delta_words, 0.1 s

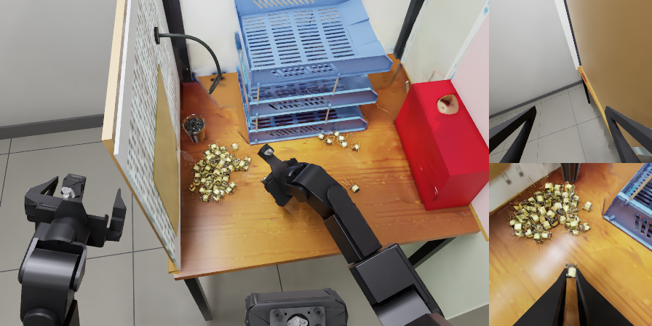R 56 881 465, -47 77 42, 66 -1 75, 13. L -270 606 305, -4 36 93, 95 29 -8, 99. Camera 931, 0 86 51, 100 0 0

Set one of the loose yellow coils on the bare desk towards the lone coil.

R right 17 down 7 near 9 tipaway 0 close 13
